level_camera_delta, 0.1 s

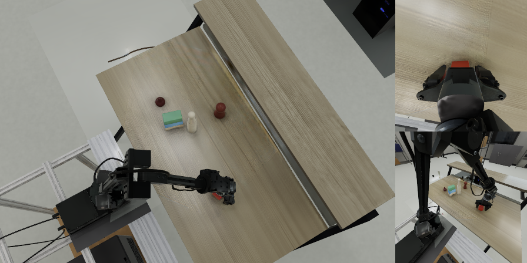R 72 1081 135, 0 100 0, 73 0 -68, 49. Camera 1105, 1 96 29, 100 -1 0

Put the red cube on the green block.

R499505500500500500460
